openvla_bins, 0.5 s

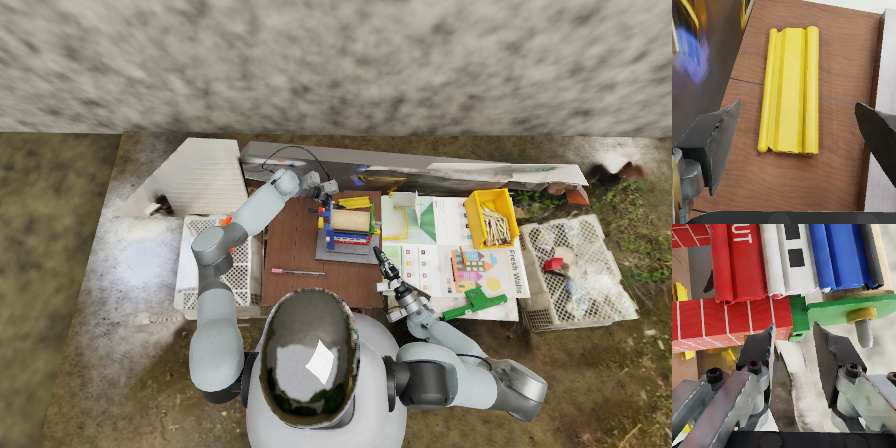R 142 89 1208, -51 -85 16, 15 -27 -95, 24. L 31 -100 1384, 70 14 70, 16 93 -34, 71. Camera 1337, 0 -33 -94

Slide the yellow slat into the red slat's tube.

128 128 128 128 128 128 64 147 134 151 127 126 123 201
